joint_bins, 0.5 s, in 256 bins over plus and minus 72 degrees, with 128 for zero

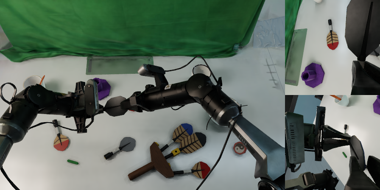R joints 26 101 -82 53 46 -20, 331 44 236, 11 82 -56, 41 -55 -72, 22. L joints -9 87 -67 -39 53 101, 340 134 189, 30 -56 -78, -95 -8 -30, 9. Camera 12 15 824, 51 -2 -86, -1 -100 2

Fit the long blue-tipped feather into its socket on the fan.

128 128 128 128 128 128 57 128 128 128 128 128 128 0
